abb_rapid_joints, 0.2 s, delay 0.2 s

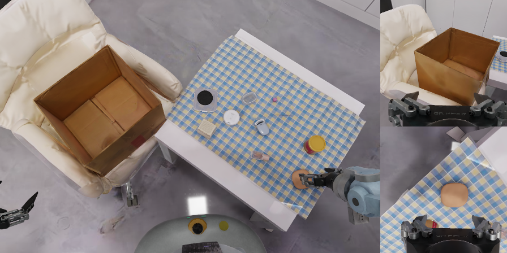R joints -73 -43 -11 134 -64 -1 -7, 270 -391 77, 33 4 -94, -10 100 1, 87. L joints 132 -51 -111 -122 -55 33 50, 294 454 257, 75 -32 -59, -38 -93 2, 104. Camera 171 18 1075, 28 -3 -96, -10 -99 0
T_ROB_R: MoveAbsJ [-73.0,-42.7,-10.9,133.6,-63.9,-0.8,-6.5], vmax, fine, tool0;
T_ROB_R: g_MoveTo 86.7;
T_ROB_L: MoveAbsJ [132.3,-50.8,-111.2,-121.5,-55.1,32.7,49.5], vmax, fine, tool0;
T_ROB_L: g_MoveTo 103.6;

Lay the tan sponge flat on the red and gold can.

T_ROB_R: MoveAbsJ [-76.0,-42.8,-5.9,133.5,-61.0,4.6,-8.6], vmax, fine, tool0;
T_ROB_R: g_MoveTo 87.3;
